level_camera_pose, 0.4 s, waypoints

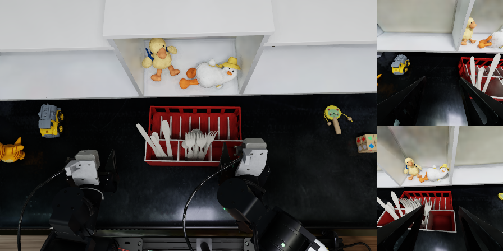R 106 620 117, -3 47 88, 100 8 0, 59. L -236 657 107, 0 42 91, 100 0 0, 59. Camera 848, -2 96 27, 100 2 0
R527655279497547588600508500059 L441664277500542591600500500059

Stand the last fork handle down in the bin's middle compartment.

R552663277495547588600503504060 L441664277500542591600500500060
